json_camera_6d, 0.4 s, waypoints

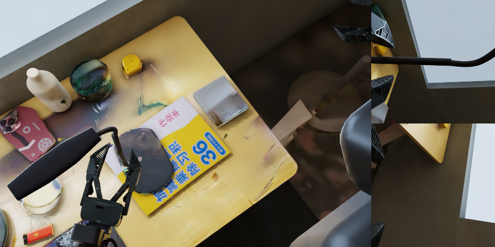R 395 -286 928, -68 -25 69, 56 -78 27, 95. L -143 54 773, 19 -92 33, 98 21 1, 48. Camera 954, 0 -31 -95
{"right": {"position": [0.395, -0.286, 0.928], "rotation": [-0.471, -0.565, -0.677, 0.560, -0.785, 0.265], "gripper": 0.095}, "left": {"position": [-0.143, 0.054, 0.773], "rotation": [0.080, -0.319, -0.944, 0.978, 0.207, 0.013], "gripper": 0.048}}

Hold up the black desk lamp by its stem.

{"right": {"position": [0.395, -0.286, 0.928], "rotation": [-0.471, -0.565, -0.677, 0.560, -0.785, 0.265], "gripper": 0.095}, "left": {"position": [-0.143, 0.045, 0.774], "rotation": [0.080, -0.318, -0.945, 0.978, 0.206, 0.014], "gripper": 0.047}}
